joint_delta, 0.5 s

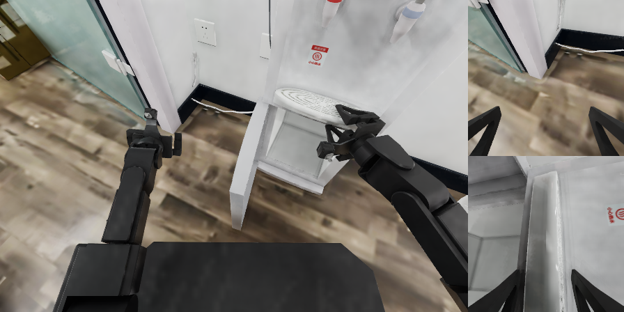R joints 0 31 15 -109 50 18 7, 556 -210 441, 93 32 -17, 21 -9 97, 57. L joints 5 -8 -1 86 -1 1 -34, 605 264 306, 84 9 -54, 1 -99 -15, 99. Torso joints 300. Base. Camera 220 27 827, 51 1 -86, 1 -100 -1

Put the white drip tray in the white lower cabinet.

R495496503506497505500482 B500500500
